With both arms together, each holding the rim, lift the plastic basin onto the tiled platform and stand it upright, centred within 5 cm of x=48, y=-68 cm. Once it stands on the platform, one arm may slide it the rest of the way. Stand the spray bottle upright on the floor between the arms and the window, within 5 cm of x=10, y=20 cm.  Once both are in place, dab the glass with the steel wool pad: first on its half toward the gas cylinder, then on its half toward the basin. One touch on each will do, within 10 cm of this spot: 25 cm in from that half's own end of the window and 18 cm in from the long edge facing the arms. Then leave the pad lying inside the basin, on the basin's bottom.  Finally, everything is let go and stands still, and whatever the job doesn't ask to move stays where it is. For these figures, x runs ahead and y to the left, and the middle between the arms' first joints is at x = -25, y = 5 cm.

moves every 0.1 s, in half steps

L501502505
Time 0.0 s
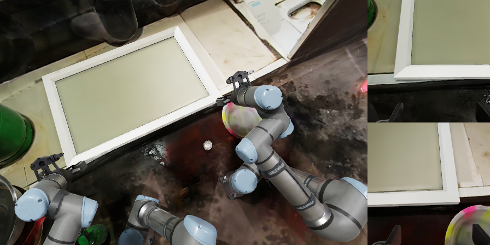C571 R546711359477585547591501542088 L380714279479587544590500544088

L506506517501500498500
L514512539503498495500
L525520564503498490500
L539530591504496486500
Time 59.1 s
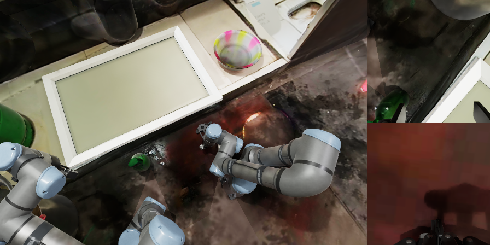C571 R534818326501600500584499555002 L376717276500600500410500543084

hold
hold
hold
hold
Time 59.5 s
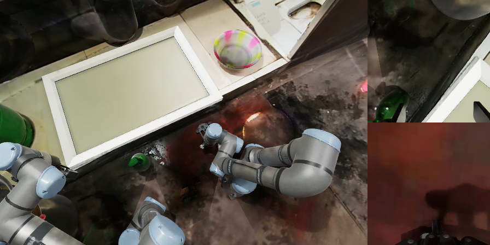C571 R534818326500600500584500555001 L376717276500600500410500543084

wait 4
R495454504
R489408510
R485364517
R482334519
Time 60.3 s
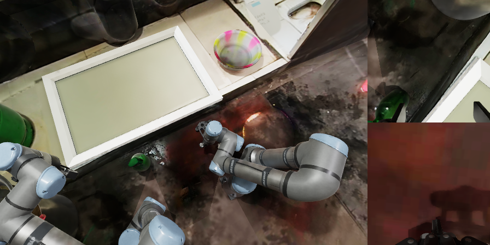C571 R533809327500600500584500555001 L376717276500600500410500543084

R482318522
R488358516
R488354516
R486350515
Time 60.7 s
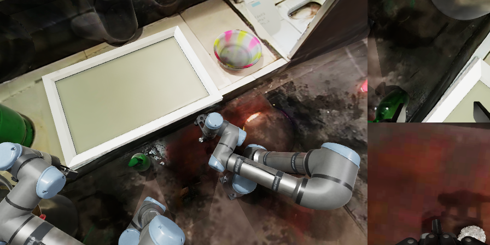C571 R531790330500600500584500555001 L376717276500600500410500543084

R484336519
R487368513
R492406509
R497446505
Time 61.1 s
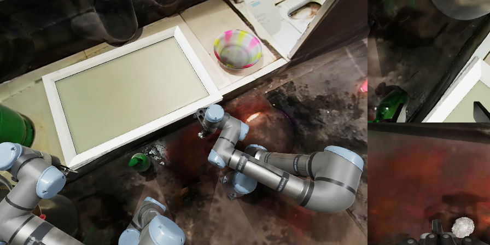C571 R529774332500600500584500555001 L376717276500600500410500543084

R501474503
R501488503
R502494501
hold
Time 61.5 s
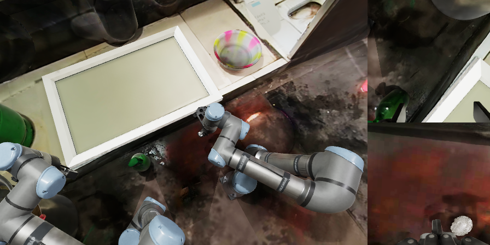C571 R529772332500600500584500555001 L376717276500600500410500543084

hold
hold
hold
R508510498501504498540
R516518496501508498540
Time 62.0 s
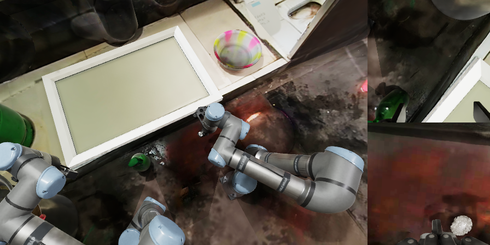C571 R529772332500600500584500554001 L376717276500600500410500543084

R522528494501510498540
R526534492500512500540
R527538493500514500540
R530540492500514500540
